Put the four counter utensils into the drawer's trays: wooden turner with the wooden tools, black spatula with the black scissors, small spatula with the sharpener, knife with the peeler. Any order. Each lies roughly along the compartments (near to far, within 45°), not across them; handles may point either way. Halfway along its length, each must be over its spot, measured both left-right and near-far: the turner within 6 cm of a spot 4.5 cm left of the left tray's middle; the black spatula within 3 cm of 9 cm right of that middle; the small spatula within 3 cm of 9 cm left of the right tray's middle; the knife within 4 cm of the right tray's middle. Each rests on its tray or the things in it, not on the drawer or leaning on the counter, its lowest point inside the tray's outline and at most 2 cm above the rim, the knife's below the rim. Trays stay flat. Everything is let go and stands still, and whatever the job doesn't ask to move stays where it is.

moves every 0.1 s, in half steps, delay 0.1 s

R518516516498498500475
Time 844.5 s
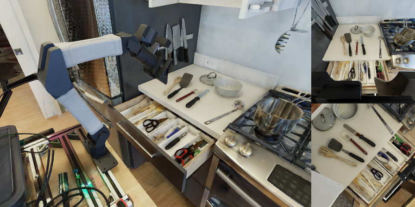C535 R506593425557565549565500424073

R536532532496498502475
R565556557494496505485
R584576573493494507507
R602588587494490505500
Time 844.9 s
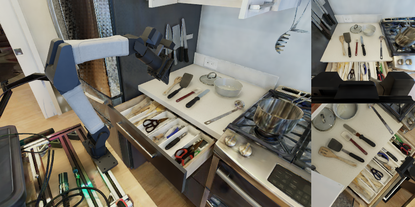C535 R511598430556568548566499425049

R611590597496488504500
R620590606498488502500
R625590613498486502500
R623590611496486502500
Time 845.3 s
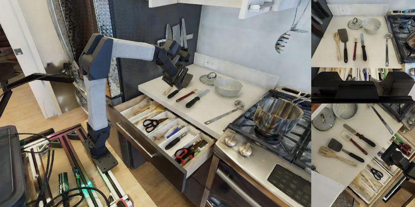C535 R528615444550573546568500427048

R618594606496486502500
R607592593494486505500
R591594581493488507500
R569586559491488509500
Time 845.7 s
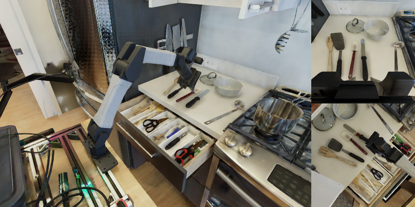C535 R549628463549572549572499430048

R547584541487490513500
R515568512488492515500
R493554495488494515500
R478548480488496515500
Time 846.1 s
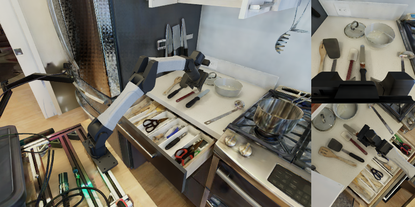C535 R560635472547573550574499433048

R482540482489496513500
R484536486491496511500
R487534487491496511500
R489532489493498509500
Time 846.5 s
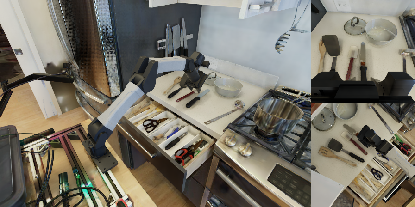C535 R559636471545575549575499433048

R493528493495498507500
R494520497
R496514498
R498506500
